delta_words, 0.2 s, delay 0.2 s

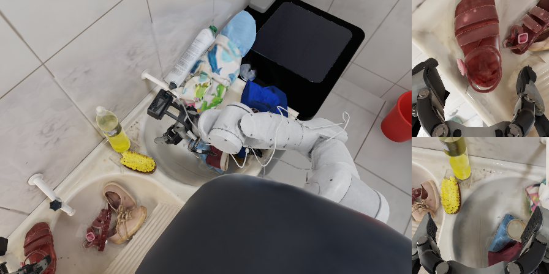R -115 693 357, -72 59 36, 44 -1 90, 120. L -482 813 -13, -15 87 48, 96 0 29, 96. Camera 892, 0 91 41, 100 0 0

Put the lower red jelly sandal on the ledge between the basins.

L right 45 up 8 tipnear 6 cw 3 tipleft 14
